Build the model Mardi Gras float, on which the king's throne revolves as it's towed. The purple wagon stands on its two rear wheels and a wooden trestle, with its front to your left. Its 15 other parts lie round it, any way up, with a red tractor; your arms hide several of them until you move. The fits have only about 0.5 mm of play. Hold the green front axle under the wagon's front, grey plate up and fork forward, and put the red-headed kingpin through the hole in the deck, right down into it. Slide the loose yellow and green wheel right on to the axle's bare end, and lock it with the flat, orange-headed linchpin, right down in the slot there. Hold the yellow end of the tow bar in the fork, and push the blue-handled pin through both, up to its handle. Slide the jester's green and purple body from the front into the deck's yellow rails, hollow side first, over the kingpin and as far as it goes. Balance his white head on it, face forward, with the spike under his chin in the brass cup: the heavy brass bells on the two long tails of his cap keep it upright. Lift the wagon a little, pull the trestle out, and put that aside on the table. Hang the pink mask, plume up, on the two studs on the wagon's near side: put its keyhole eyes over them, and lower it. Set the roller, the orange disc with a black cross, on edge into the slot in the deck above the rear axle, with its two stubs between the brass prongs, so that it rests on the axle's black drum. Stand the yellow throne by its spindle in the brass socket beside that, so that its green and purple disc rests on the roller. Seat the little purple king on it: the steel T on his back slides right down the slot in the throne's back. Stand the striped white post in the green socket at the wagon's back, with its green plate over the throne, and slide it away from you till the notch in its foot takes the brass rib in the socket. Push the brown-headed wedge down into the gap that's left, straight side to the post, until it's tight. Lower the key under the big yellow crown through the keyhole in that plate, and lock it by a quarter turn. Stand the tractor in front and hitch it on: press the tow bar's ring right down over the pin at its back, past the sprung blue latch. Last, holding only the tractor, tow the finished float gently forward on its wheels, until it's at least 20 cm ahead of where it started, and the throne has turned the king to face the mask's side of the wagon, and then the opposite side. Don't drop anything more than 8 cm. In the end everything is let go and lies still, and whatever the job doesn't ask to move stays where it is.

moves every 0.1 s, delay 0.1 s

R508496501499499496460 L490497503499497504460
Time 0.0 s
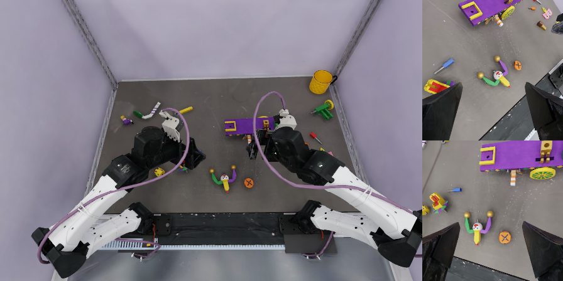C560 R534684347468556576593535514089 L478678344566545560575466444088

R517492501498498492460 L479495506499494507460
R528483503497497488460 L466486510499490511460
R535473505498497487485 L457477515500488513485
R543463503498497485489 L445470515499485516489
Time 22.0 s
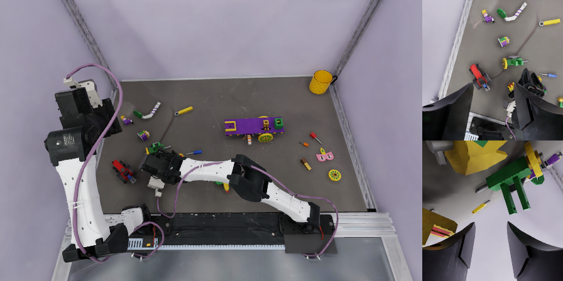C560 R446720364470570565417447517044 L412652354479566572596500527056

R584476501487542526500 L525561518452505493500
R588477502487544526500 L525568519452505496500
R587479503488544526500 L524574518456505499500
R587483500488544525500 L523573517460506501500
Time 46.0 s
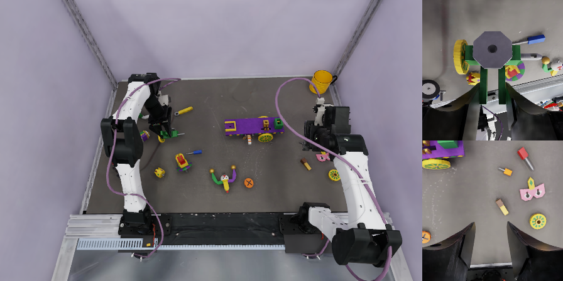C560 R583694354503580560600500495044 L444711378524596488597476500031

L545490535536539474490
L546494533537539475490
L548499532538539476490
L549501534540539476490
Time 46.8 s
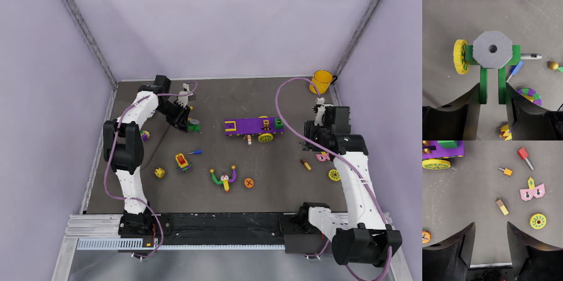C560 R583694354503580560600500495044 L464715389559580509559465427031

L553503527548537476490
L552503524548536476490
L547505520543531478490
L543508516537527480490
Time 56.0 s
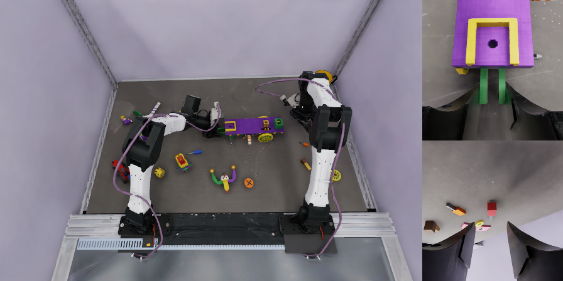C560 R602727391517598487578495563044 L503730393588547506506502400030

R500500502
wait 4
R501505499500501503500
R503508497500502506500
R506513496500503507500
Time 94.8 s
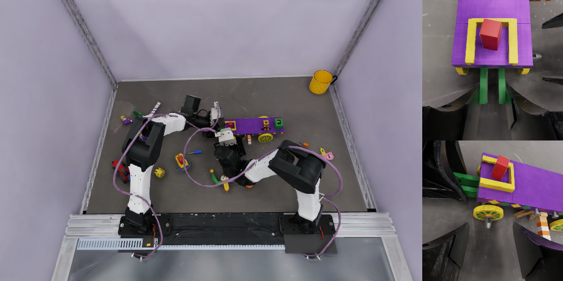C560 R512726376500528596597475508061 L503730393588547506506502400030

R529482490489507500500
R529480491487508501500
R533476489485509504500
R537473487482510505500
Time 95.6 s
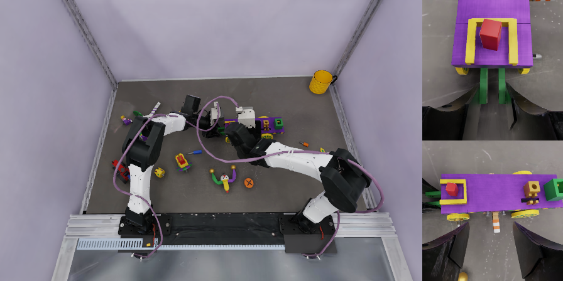C560 R529705376511550586599489494061 L503730393588547506506501400030

R560473472469527522500
R559477471469530525500
R556487472470532527500
R552494473472533528500
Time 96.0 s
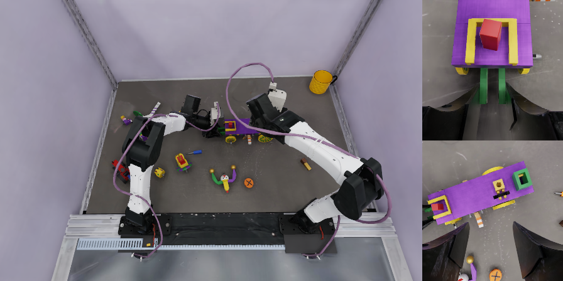C560 R545691377517569570594510467061 L503730393588547506506501400030

R546504475474533529500
R541511479475534529500
R537519483476534529500
R535523486477535529500
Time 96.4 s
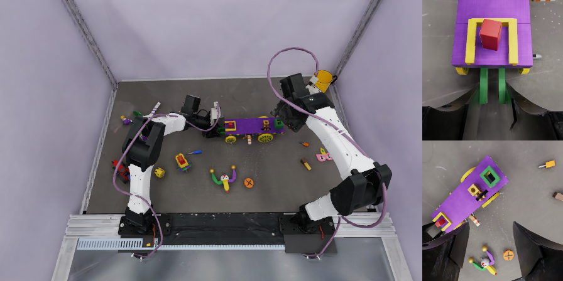C560 R562687377516585551572525435061 L503730393588547506506501400030

R533527488479535530500
R532528490481536530500
R532533491483537530500
R531536492484537529500
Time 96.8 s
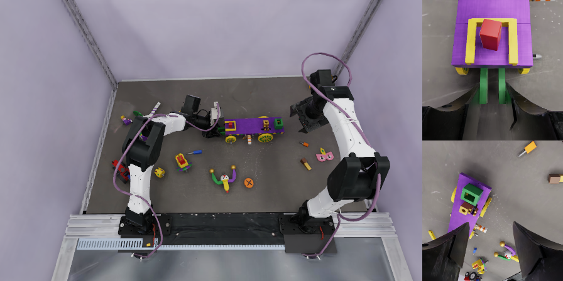C560 R577694378507594532535528411061 L503730393588547506506501400030

R529541490485535527500
R526544490485534526500
R521543490487530523500
R518540492488527521500
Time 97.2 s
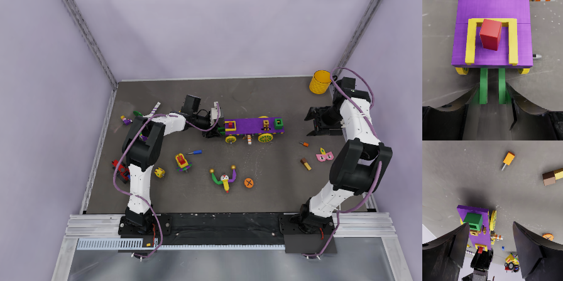C560 R589703378496598522500522402061 L503730393588547506506501400030

R513536491490523518500
R510534491491520516500
R506532490491517514500
R504530490491515513500
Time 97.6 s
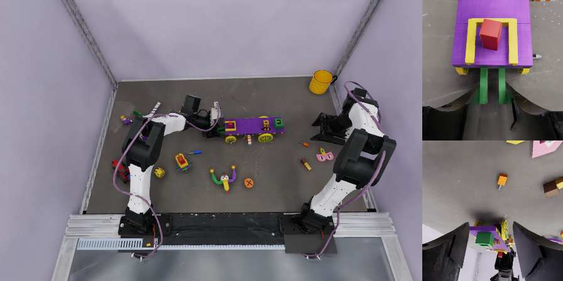C560 R598715379485597517472513405061 L503730393588547506506501400030

R501528490492512511500
R498527489492510510500
R491523487492507508500
R486520486492504507500
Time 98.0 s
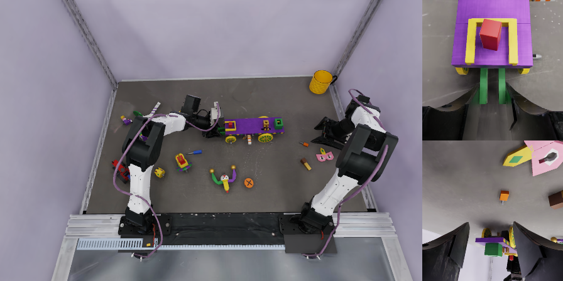C560 R602722379481597517462508408061 L503730393588547506506501400030

R485515485492503506500
R486510486493502505500
R488508486493502505500
R488507486493502505500
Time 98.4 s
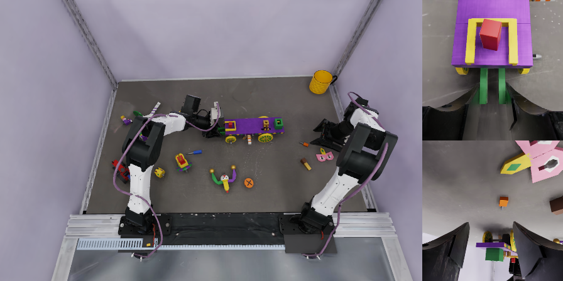C560 R602725379480597517460508409061 L503730393588547506506501400030

R488507485493502505500
R487507485492502505500
R488506486493501505500
R490502490495501504500
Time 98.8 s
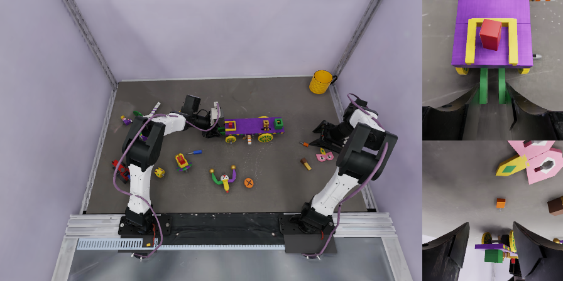C560 R601726378479597515459505409061 L503730393588547506506501400030

R493501492496500503500
R496501495497500502500
R498500497
hold
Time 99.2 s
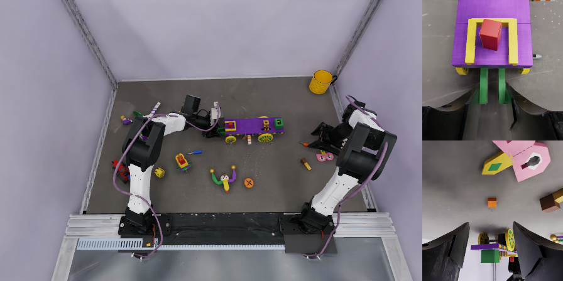C560 R599727376476597511458501409061 L503730393588547506506501400030

hold
R501499502
R501499502
R501499502
R501499502
R501499502
R501499502
R501499502
R501499502
R501505504503500499478
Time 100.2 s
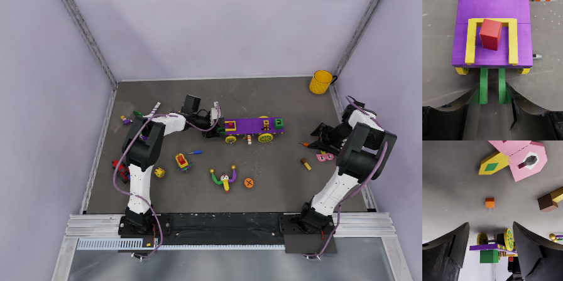C560 R599727375476596510459499409061 L503730393588547506506501400030

R501510507504501498478
R499516508504501498484
R497520506
R496521504
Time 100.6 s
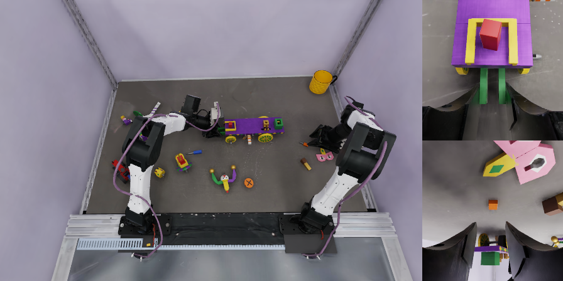C560 R599728376477596512459501409040 L503730393588547506506501400030

R497521504
R497519502500501500500
R496517500
R497513499
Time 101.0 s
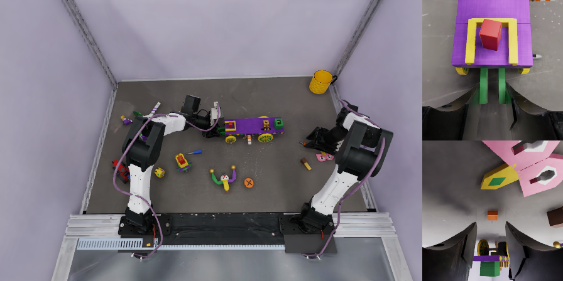C560 R597734377476596512459501409040 L503730393588547506506501400030

R498508498
R500505499
R501504500
R500504499
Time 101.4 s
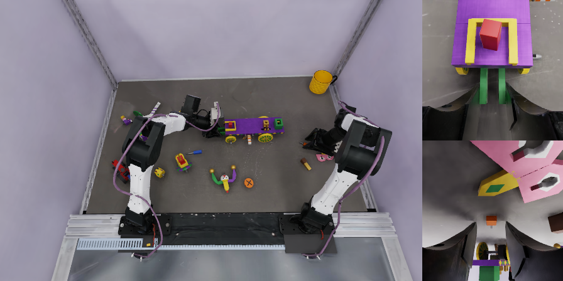C560 R596736377476596512459501409040 L503730393588547506506501400030

R500504499
R500503499
hold
hold
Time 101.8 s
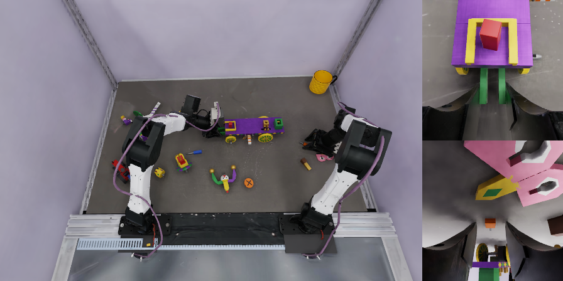C560 R596737377476596512458501409040 L503730393588547506506501400030

hold
hold
hold
R500500499499499500460
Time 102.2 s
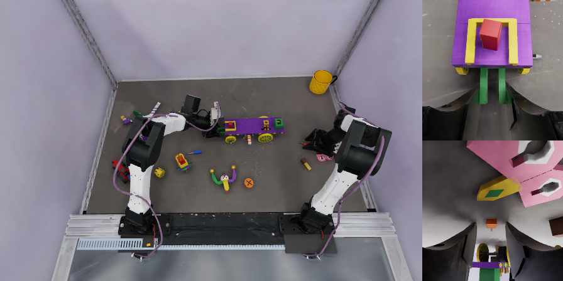C560 R596737377477596512458501409040 L503730393588547506506501400030

R500500499499499500460
R500500499499499500473
R500499499499499500488
R500500499499499500488
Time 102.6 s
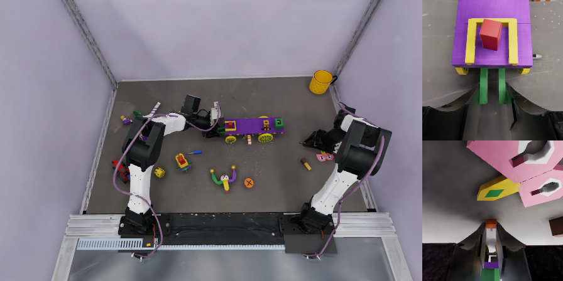C560 R596737377477596512458501409013 L503730393588547506506501400030

R500500499499499500488
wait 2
R500499499
hold
R500496498499500500490
R500492498
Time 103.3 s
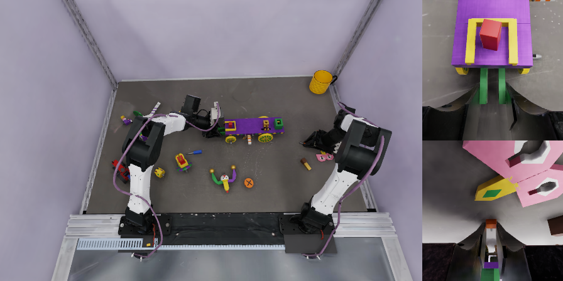C560 R596737377476596511458500409013 L503730393588547506506501400030

R500489499500499499490
R500486500501497498490
R498484501503495496490
R496481502504493494490
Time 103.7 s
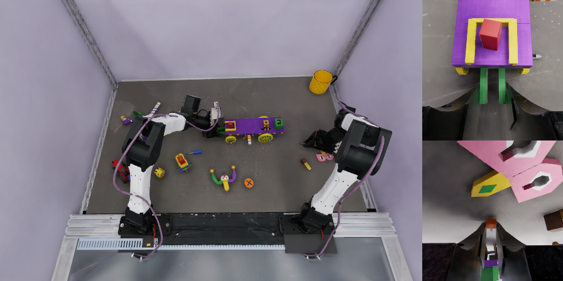C560 R596736376475596509458498409013 L503730393588547506506501400030

R493479502506491492490
R493476503507489491490
R493475503508487490490
R492476502508486489490
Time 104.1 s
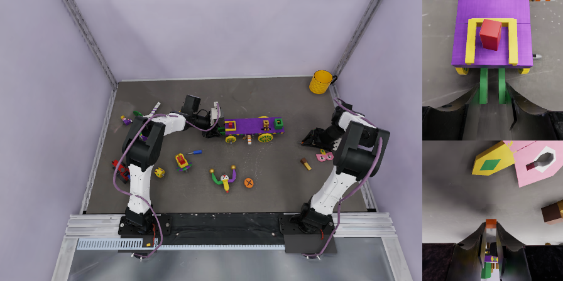C560 R593732376479597509467501406013 L503730393588547506506501400030

R490476502509485487490
R489474503510483486490
R486473503511481484490
R485474501511479482490
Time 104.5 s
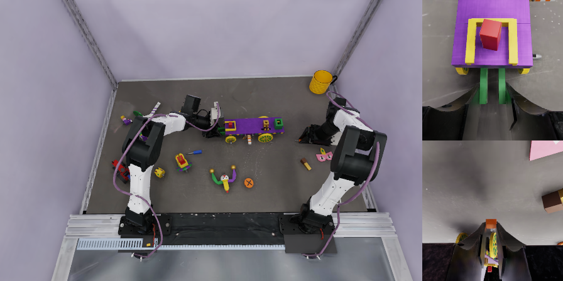C560 R588727377486598512483510402013 L503730393588547506506501400030

R482474501512476479490
R480473502514473477490
R476471503516470474490
R474470506519468472490
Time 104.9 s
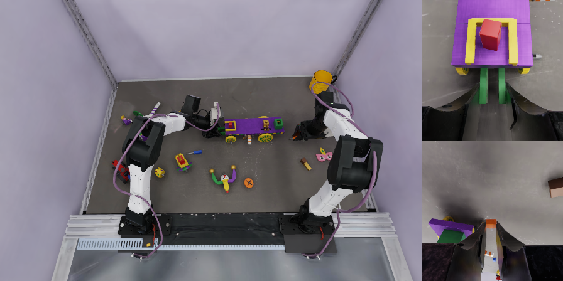C560 R581721376497598519506519402013 L503730393588547506506501400030

R471469510522467471490
R469468514525468470490
R467468517528469470490
R465468520531470471490
